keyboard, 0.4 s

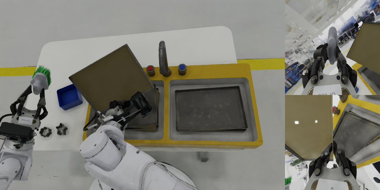R -186 680 300, 6 55 83, 40 75 -53, 2. L -400 501 278, 42 -43 80, 78 62 -8, 22. Camera 867, -16 89 42, 99 17 0

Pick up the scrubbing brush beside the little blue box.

R> d8 f33 s42 k22 q2 j8 x2 L> a24 r5 s7 k7 e2 l8 x22
